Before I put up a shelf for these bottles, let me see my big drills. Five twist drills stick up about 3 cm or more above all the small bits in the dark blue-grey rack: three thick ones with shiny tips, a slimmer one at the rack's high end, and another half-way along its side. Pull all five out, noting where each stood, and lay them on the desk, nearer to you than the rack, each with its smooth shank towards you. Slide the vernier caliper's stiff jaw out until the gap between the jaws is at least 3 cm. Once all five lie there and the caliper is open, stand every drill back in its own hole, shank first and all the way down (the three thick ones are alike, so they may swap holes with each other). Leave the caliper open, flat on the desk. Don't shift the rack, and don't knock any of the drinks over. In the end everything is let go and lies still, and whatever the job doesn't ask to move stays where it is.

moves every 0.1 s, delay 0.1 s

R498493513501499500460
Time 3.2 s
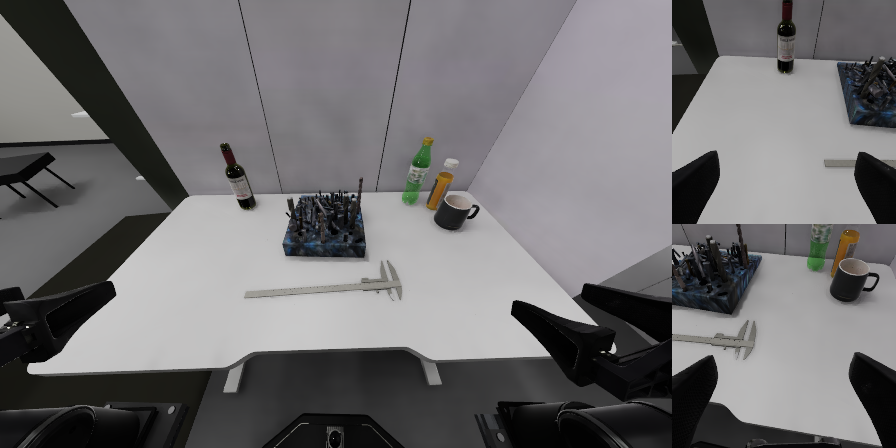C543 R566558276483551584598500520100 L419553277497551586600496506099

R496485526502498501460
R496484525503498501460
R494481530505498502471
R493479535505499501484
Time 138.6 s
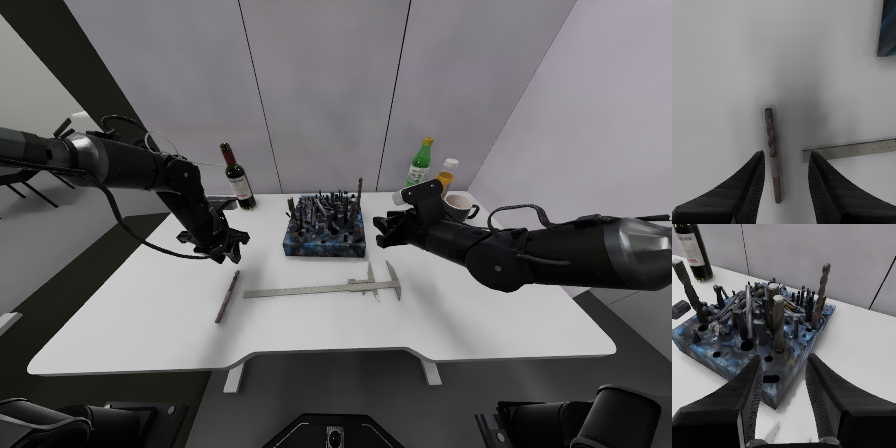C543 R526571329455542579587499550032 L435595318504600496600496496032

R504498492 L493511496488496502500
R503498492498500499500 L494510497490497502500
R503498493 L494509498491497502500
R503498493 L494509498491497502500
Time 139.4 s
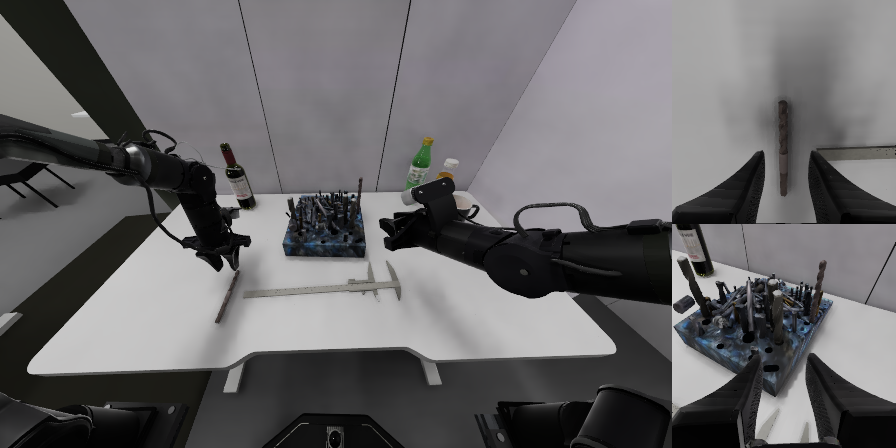C543 R528569326456543578587500549032 L432601317501598480600499502032

R500501498 L498501499
R500500498 L499501499
L499501499
L499501499
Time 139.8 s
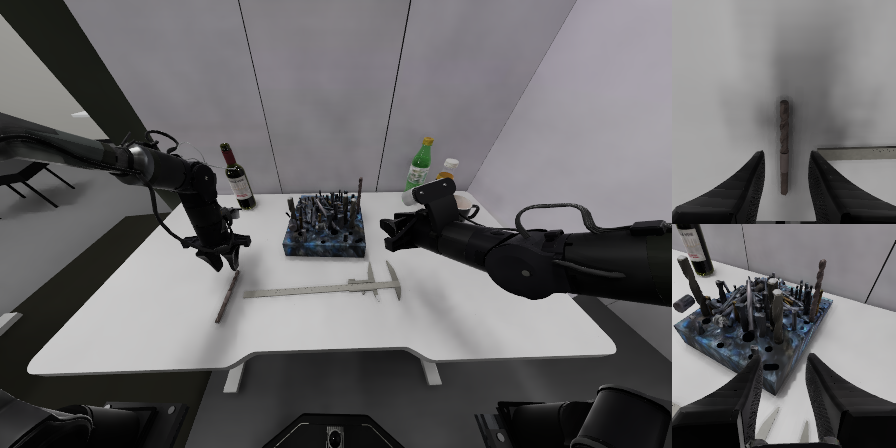C543 R528569325456544578587499550032 L432601317501598479600500503032

hold
hold
hold
hold
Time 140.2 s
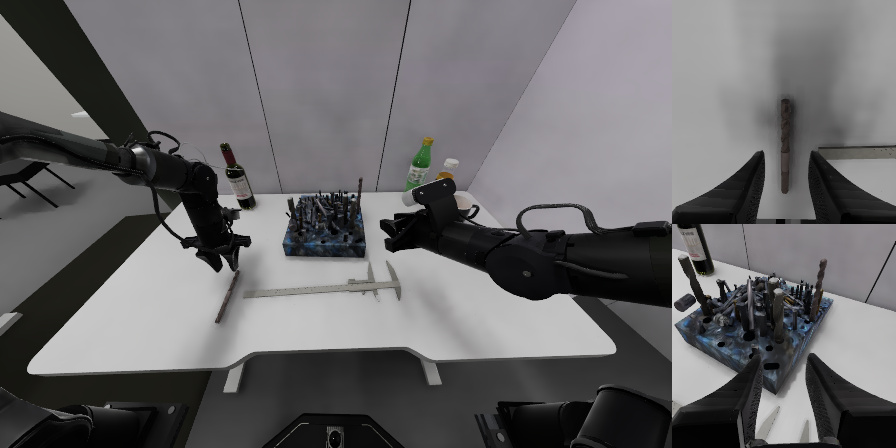C543 R528570325456544578587499550032 L432601317501597478600500503032

L500511500
L500519499
L500524499
L500523499
L500518499
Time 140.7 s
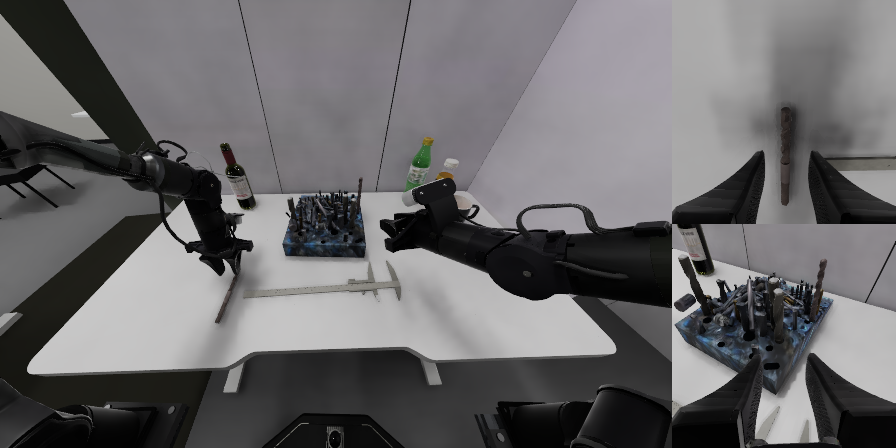C543 R528570325456544578587499550032 L432607317500597477600500503032

L500515498
L500513498
L500513498
L500512498
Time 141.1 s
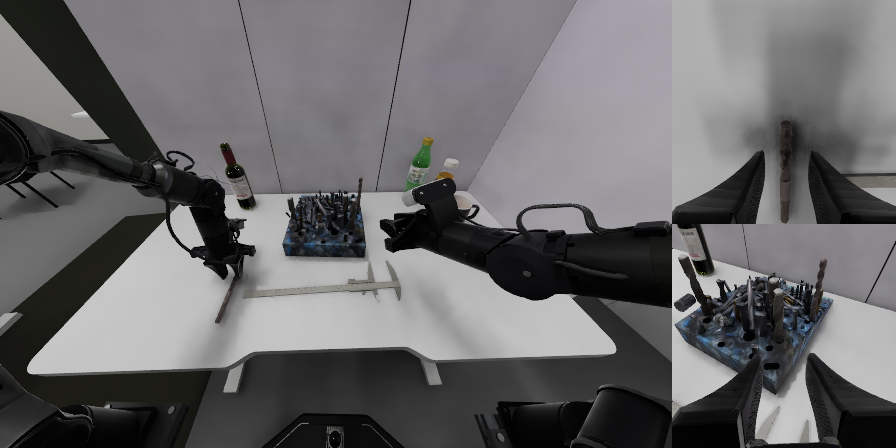C543 R528570325456544578587499550032 L432611317500597478600500503032

L500512497
L500511497
L500508497
L500505497
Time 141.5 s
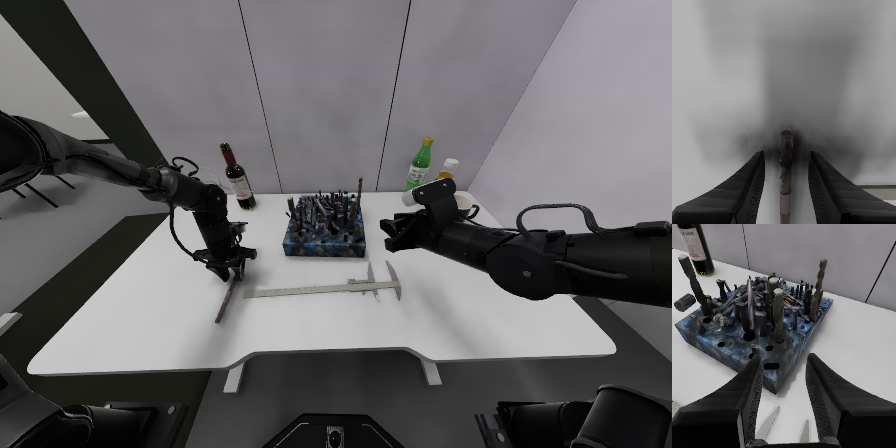C543 R528570325456544578587499550032 L432613317500597478600500503032

L500503497
L500503497
L501503497
L501503497
L500502498
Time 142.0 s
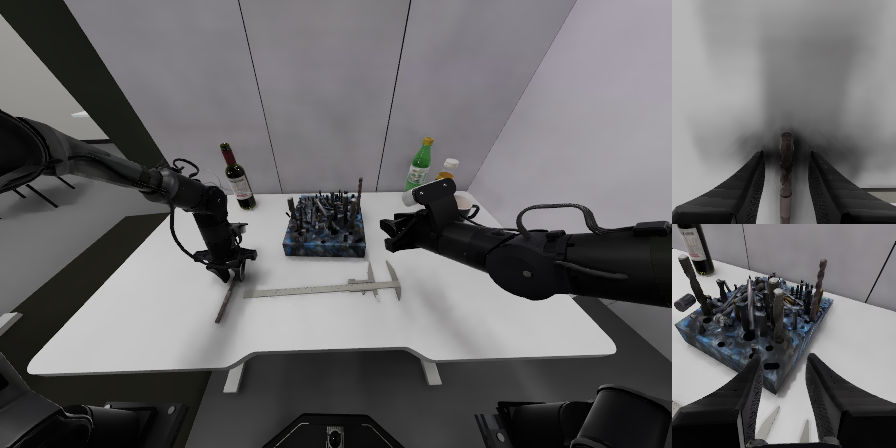C543 R528570325456544578587499550032 L432614316500597478600500503032

hold
hold
L500501499500500500468
L500501498500500500468
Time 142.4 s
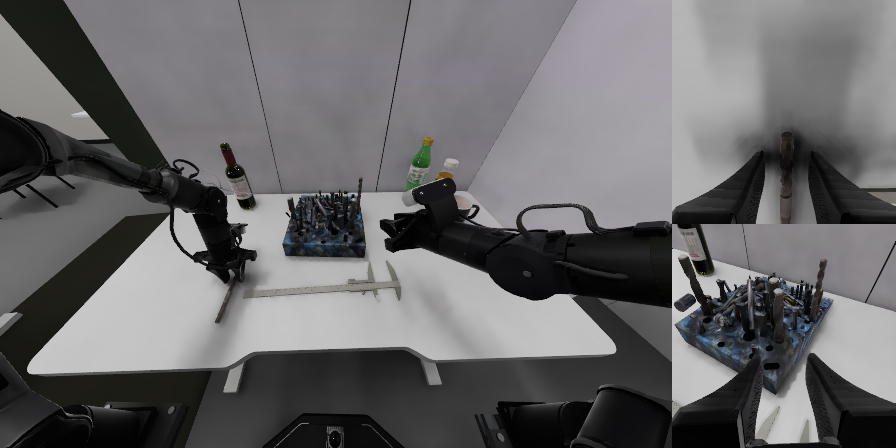C543 R528570325456544578587499550032 L432614316500597478600501503017

L501501499500500500483
L501501499499500500492
L501501499499500500492
L501501499500500499492
L502489500501500499492
L503478500502501499492
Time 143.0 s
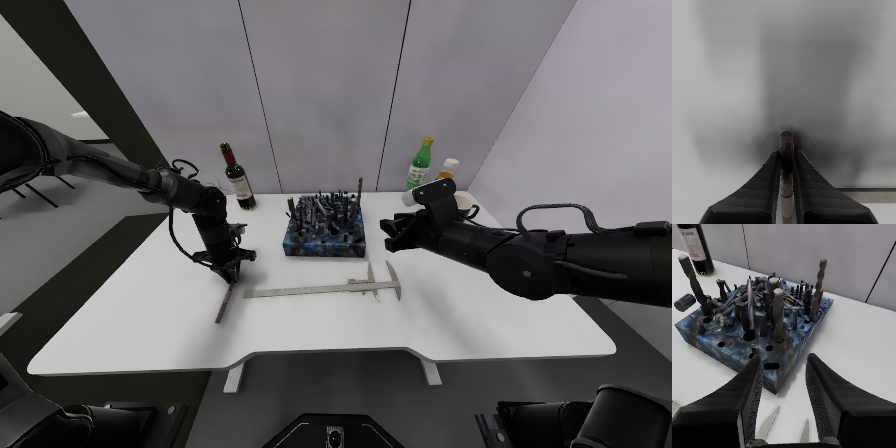C543 R528570325456544578587499550032 L432614316500598478600500503009

L508462503510505498492
L513449505517508497492
L519448506520512496492
L521451508522513496492
